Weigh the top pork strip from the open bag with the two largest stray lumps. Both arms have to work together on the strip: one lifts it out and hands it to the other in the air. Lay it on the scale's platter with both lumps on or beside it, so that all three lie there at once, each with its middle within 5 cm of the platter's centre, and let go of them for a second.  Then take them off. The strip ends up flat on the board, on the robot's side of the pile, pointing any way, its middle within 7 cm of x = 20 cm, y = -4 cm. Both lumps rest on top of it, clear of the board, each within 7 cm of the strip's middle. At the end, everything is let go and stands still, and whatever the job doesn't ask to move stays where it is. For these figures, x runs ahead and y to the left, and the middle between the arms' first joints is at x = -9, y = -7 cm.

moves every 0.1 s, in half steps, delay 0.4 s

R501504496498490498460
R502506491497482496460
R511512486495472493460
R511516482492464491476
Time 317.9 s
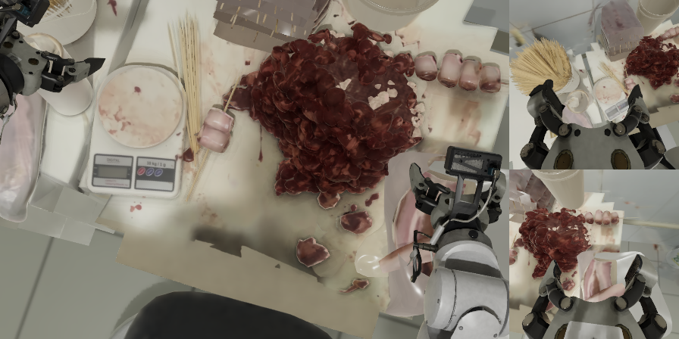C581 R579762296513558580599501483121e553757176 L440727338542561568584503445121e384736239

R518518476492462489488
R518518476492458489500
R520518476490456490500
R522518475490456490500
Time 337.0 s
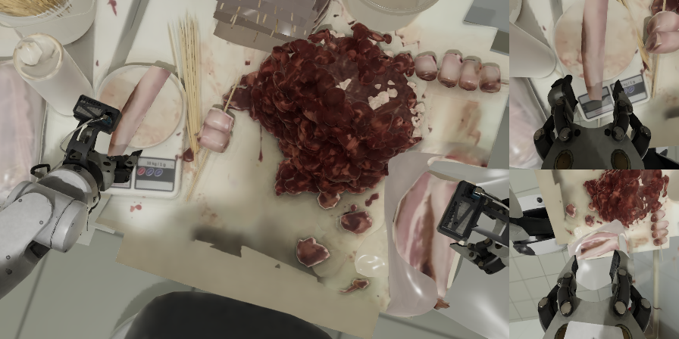C581 R575745271456586523547500588061e613668182 L445795312524579556592500460068e375730222

L611488444489522508500
L624504435487524507500
L625502439487526507500
L622504437487526507500
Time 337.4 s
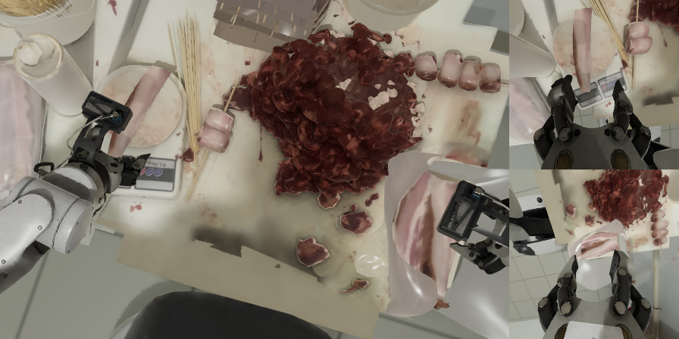C581 R575745271456586523547500588061e613668182 L452784308525582552589501455068e375730226

L621502440489526506500
L620504438491528506500
L620506438491530506500e591518562
L620508436493532505500e591508560
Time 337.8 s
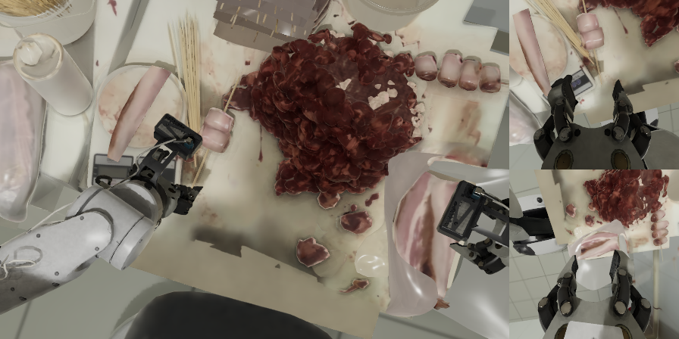C581 R575745271456586523547500588061e613668182 L475785295527588539581502441068e387738237

L619506440495536505500
L614510439498538502500
L611514442500538500500
L587532453500532500500e560492525
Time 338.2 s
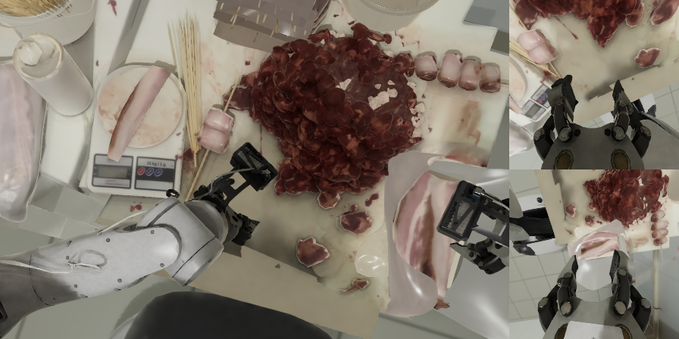C581 R575745271456586523547500588061e613668182 L502786280529592525565500424068e408745248

L563548465498522500500e541490523
L526552487500512502500
L509544494
L500526498
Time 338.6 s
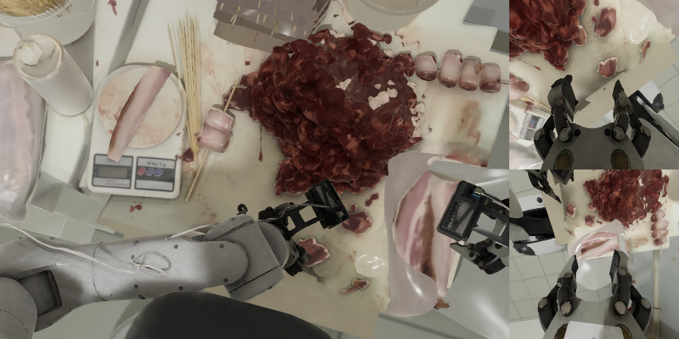C581 R575745271456586523547500588061e613668182 L524790268534593516543500410068e424746253

L499510496
hold
hold
hold
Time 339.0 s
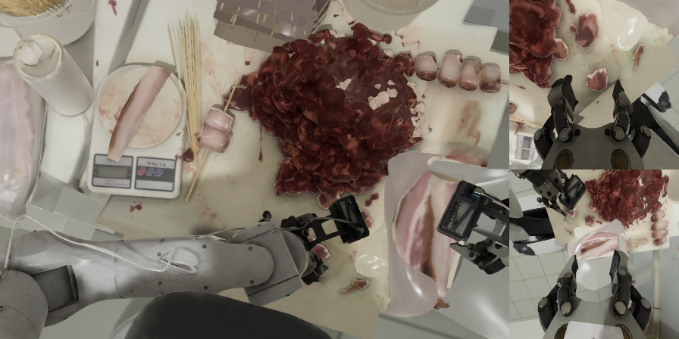C581 R575745271456586523547500588061e613668182 L528798267534593515538501407068e428745255

hold
L500506498
L497510496
L497512494
L498508498
L496510501e497492517
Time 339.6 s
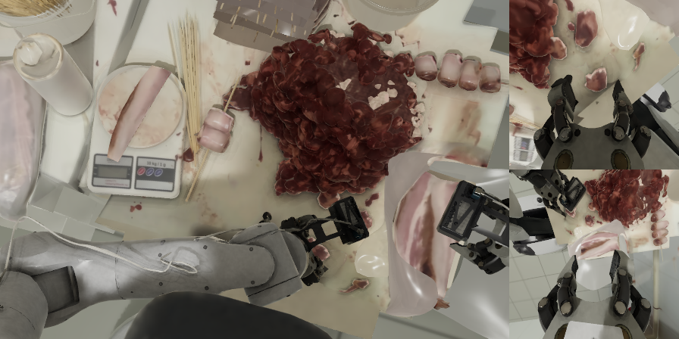C581 R575745271456586523547500588061e613668182 L528799267535593514538500407068e428745254

L498512500e496490519
L497512505
L496506503
L496508503
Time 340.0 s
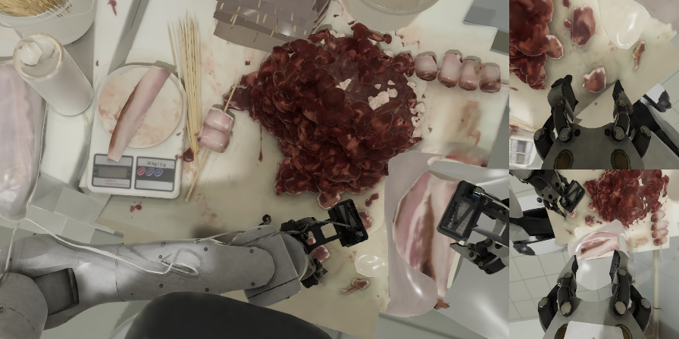C581 R575745271456586523547500588061e613668182 L528800265535593514538500407068e427746254

L498512502
L498514500
L498508498e498492513
L500508498e499492515
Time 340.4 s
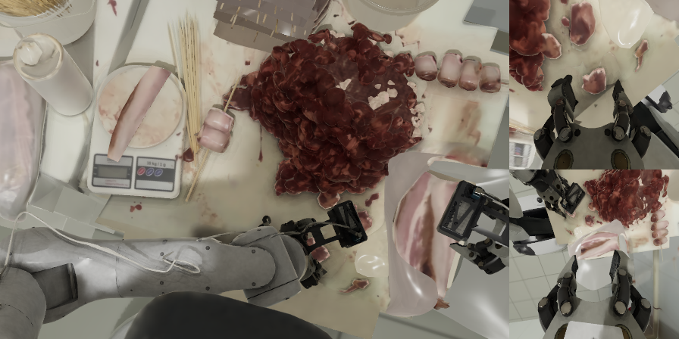C581 R575745271456586523547500588061e613668182 L528802266535593514538500407068e427744256

L497510505
L497512505
L496508503
L498510500
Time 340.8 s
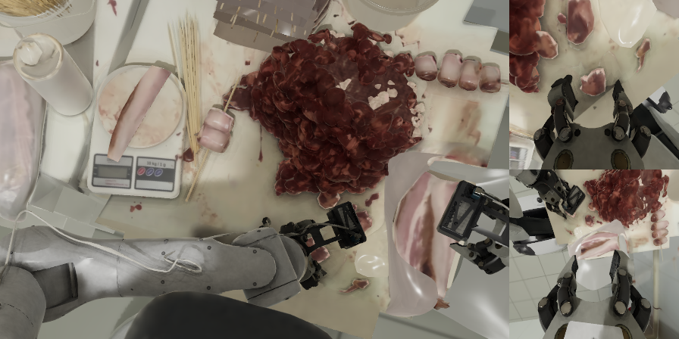C581 R575745271456586523547500588061e613668182 L528804265535593514538500407068e427744256

L498512500
L498512500
L500500500
L500500500
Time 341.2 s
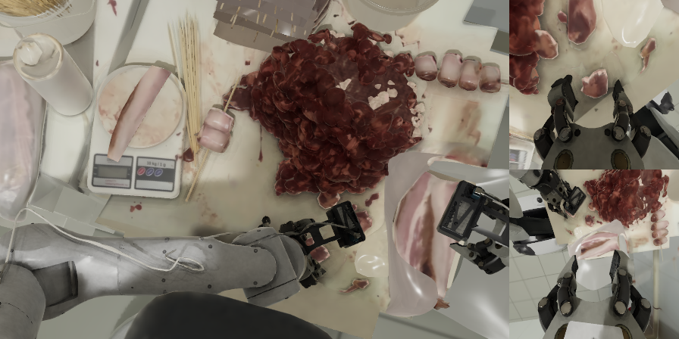C581 R575745271456586523547500588061e613668182 L528806266535593514538500407068e427744257

L500498500
hold
hold
hold
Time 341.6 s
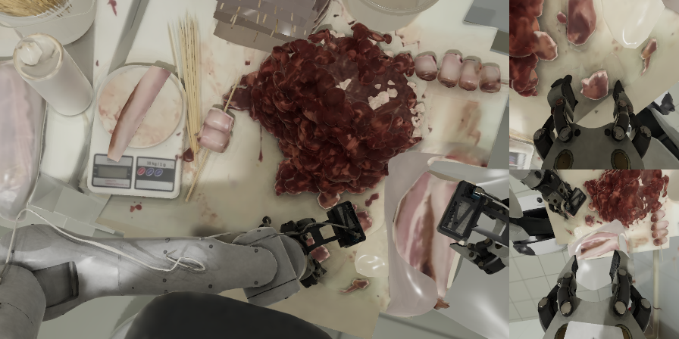C581 R575745271456586523547500588061e613668182 L528806266535593514538500407069e427744257

L500500502500500498460
L500500502502500498460
L498502500500500500460
L498502498500500500460
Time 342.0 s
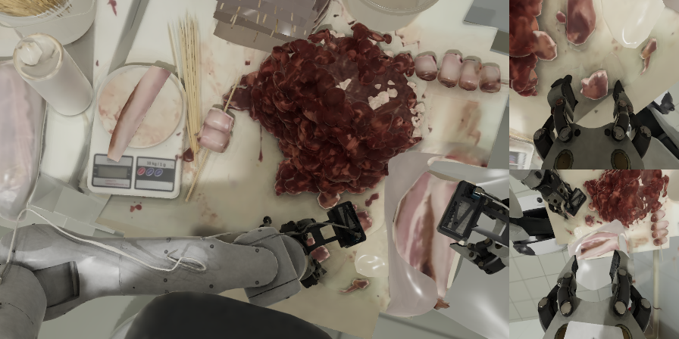C581 R575745271456586523547500588061e613668182 L528806266534593514538500407069e427744257

L498502500500500500460
L498502500500500500460
hold
hold
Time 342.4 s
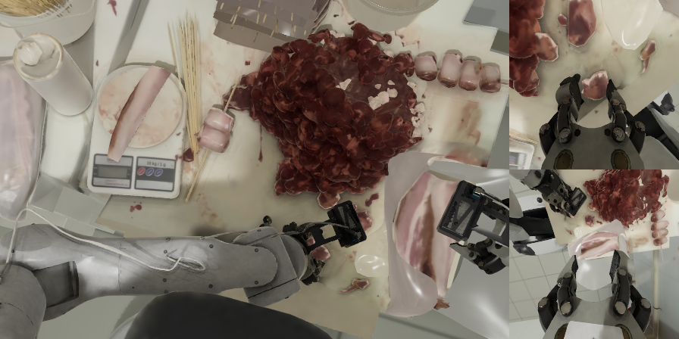C581 R575745271456586523547500588061e613668182 L529806266535592515538500407043e427744257

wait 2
L498476500
L498452500
L487420517502494498490
L470406532502488498490
L438430557502478498490
L417460573501470496490e420468528
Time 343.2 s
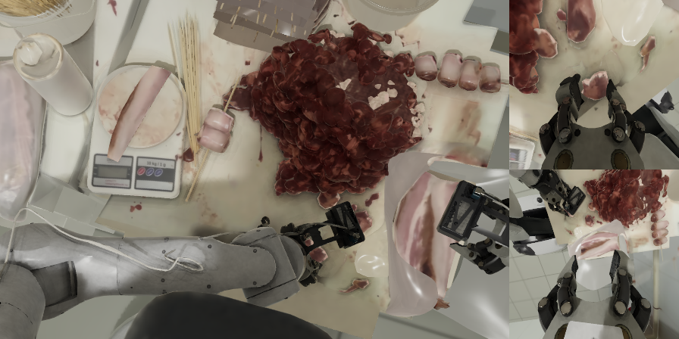C581 R575745271456586523547500588061e613668182 L527802265534593514537500407043e425743258

L402482584502468498490e411462524
L403482590504472499490
L408482593502474500490
L411484595502474500490
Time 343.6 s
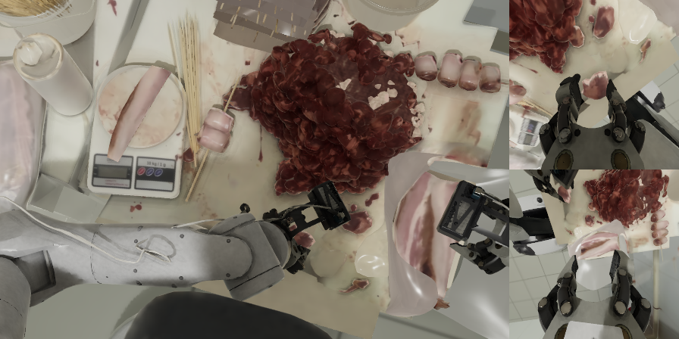C581 R575745271456586523547500588061e613668182 L518790272533593517548499412043e419740262

L413486598502476500490
L415488598502478498490
L416488602502480500490e450460504
L414488604502480500490e456460506
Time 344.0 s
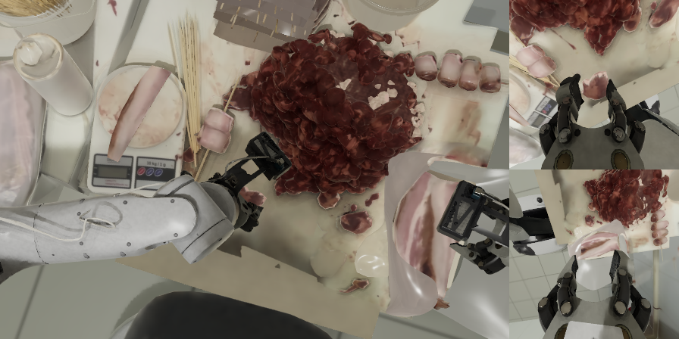C581 R575745271456586523547500588061e613668182 L498788290528593524565499424043e402733264

L415486608504480499490
L417486608504480499490
L420488603502482500490
L422488601502482500490
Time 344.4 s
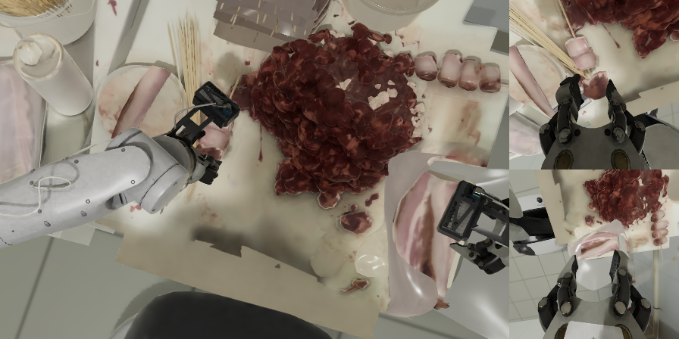C581 R575745271456586523547500588061e613668182 L481787308525593527575499434043e392727263

L440512579504486499490
L458536557504490499490
L481546526
L496540509
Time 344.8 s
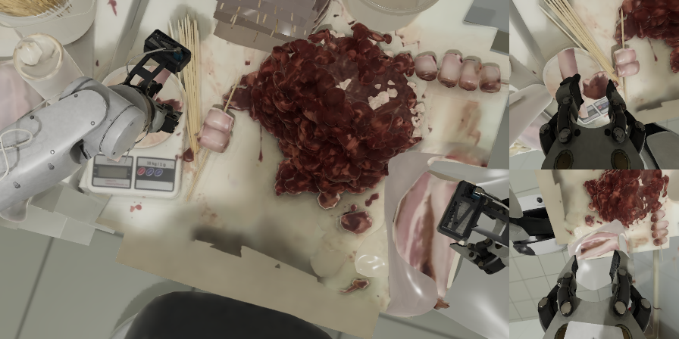C581 R575745271456586523547500588061e613668182 L462785330521593530584499445043e387722264

L504522501
L504508499
L505498503
L505498503
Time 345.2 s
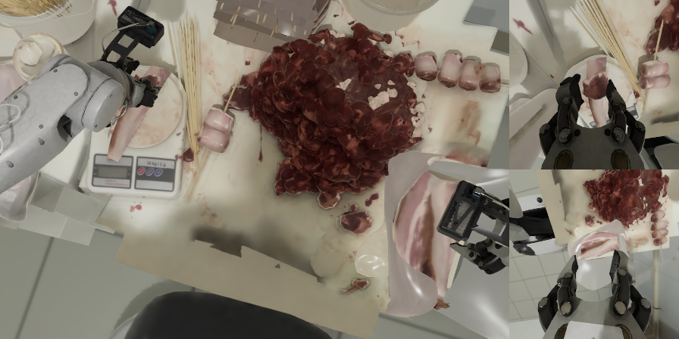C581 R575745271456586523547500588061e613668182 L456792338520593532586500449043e387722264

L505498503
L505498503
L504498501
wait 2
L502498500500500500518
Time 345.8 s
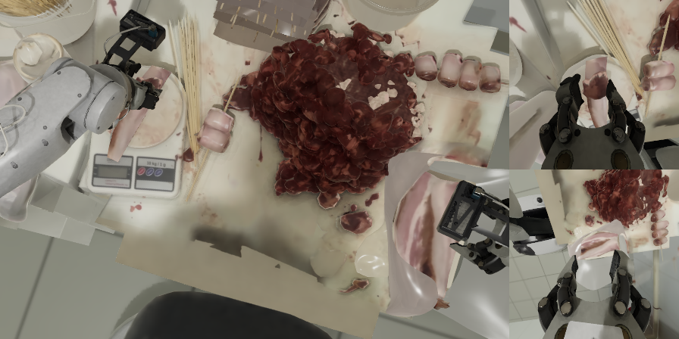C581 R575745271456586523547500588061e613668182 L456794338520593532586499449043e388723264

L500498500500500500518
L500500500500500500515
hold
hold
hold
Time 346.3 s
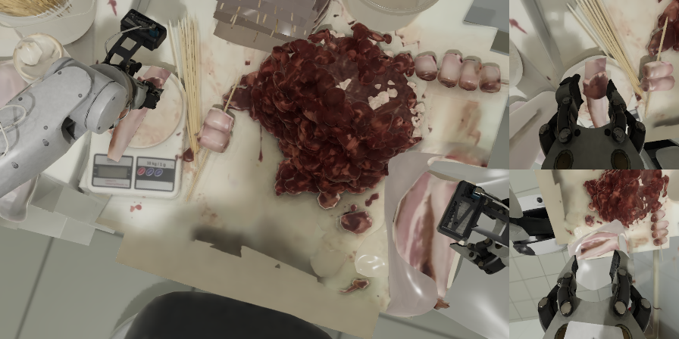C581 R575745271456586523547500588061e613668182 L457794338520592533586500449050e388723264

hold
L502476498
L501452496
L526442475502504500500
L545446450502508500500
L569472423500514500500
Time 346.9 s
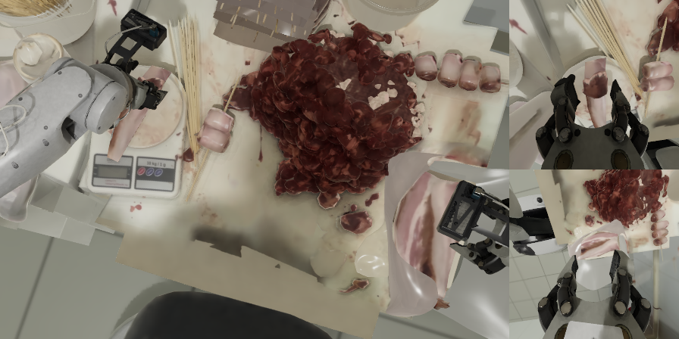C581 R575745271456586523547500588061e613668182 L457793337519593532586500449059e387722264

L575496412500514500500
L582508400498516498500
L582508398498516498500
L585506404500514500500
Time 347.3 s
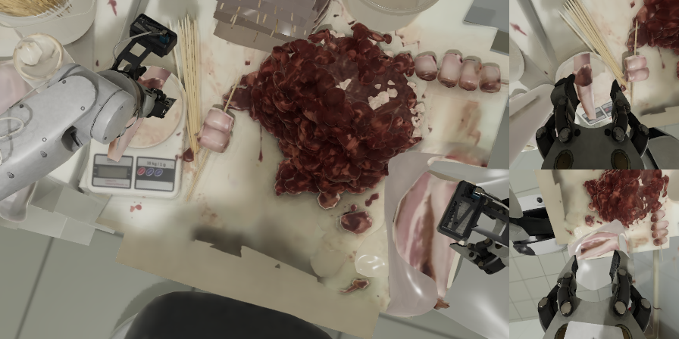C581 R575745271456586523547500588061e613668182 L463784330520592532584500446059e387721264

L587508404500516500500
L595506410498516498500
L596506416498514498500
L604504427500512500500
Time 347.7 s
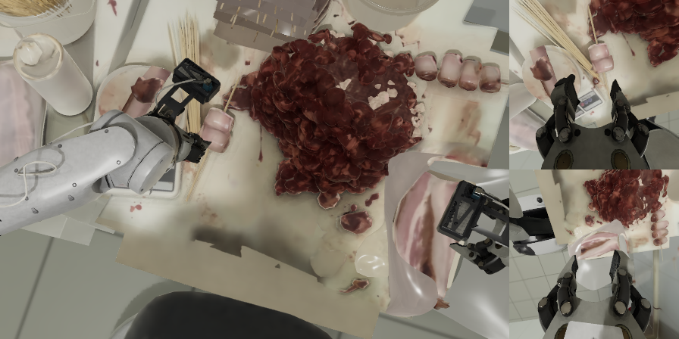C581 R575745271456586523547500588061e613668182 L481785310523592530578500438059e392726264

L607506432500510500500
L614506445500510500500
L616508455500508500500e609510515
L621506470
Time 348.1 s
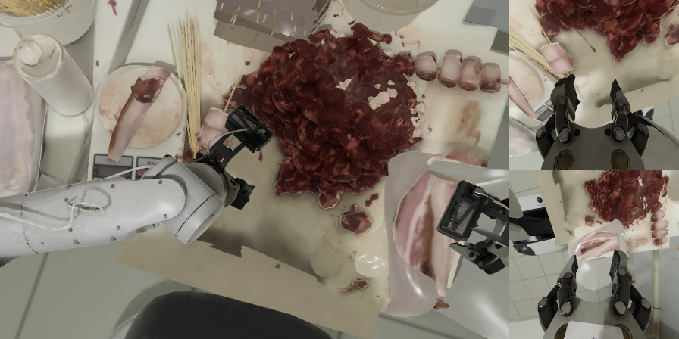C581 R575745271456586523547500588061e613668182 L500786293526593527572500431059e406732266

L622506478500504500500
L617508483
L613512486500504500500
L586530489
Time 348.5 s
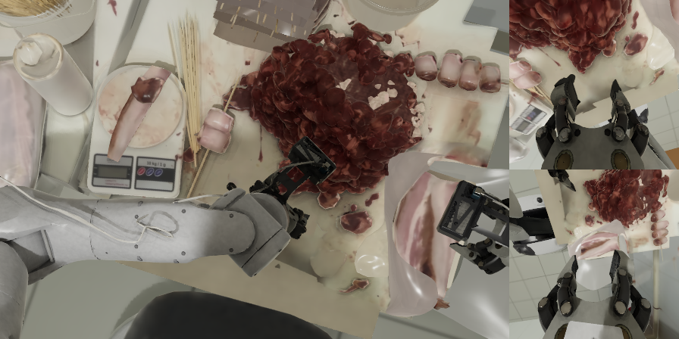C581 R575745271456586523547500588061e613668182 L524788283528593526569500428059e427735268

L559546490
L525552493
L507544495
L498526498
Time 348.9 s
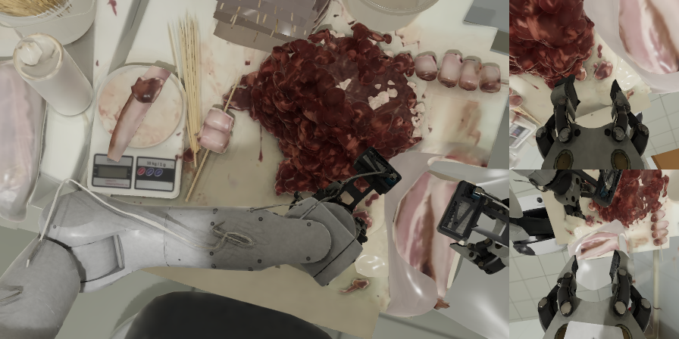C581 R575745271456586523547500588061e613668182 L546790281529592526567499426059e447735265

L499510496
hold
hold
hold
